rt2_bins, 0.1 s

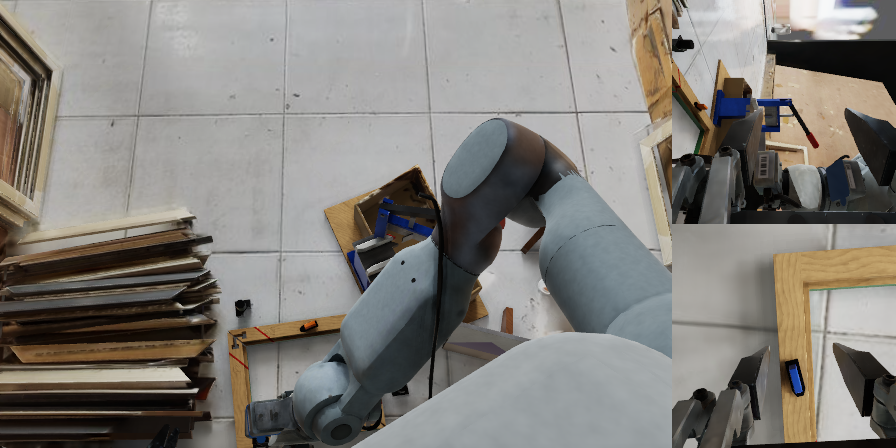R 225 58 53, 11 25 -96, 93 -37 1, 48. L 281 191 223, 62 -78 0, 0 0 100, 59. Camera 105 27 1190, 32 -18 -93, -50 -87 0

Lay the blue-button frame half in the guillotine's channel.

0 129 129 124 128 128 129 150 128 128 128 128 128 128 104
